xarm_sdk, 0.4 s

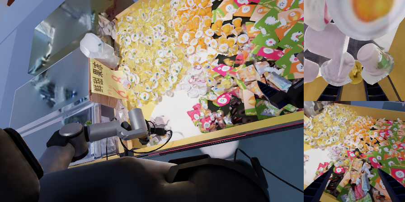R 243 -417 364, 77 30 -57, 36 -93 -1, 102. L 234 205 22, -8 38 -92, -99 9 12, 35. Camera 75 -272 853, 37 41 -84, -17 -86 -49
right.set_servo_cartesian([242.7, -417.1, 363.5, -178.9, -55.5, 20.2])
right.set_gripper_position(850)
left.set_servo_cartesian([233.6, 204.7, 21.7, 172.8, 22.0, -97.6])
left.set_gripper_position(287)

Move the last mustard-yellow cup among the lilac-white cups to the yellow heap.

left.set_servo_cartesian([232.0, 204.1, 42.7, 172.6, 21.9, -97.8])
left.set_gripper_position(214)
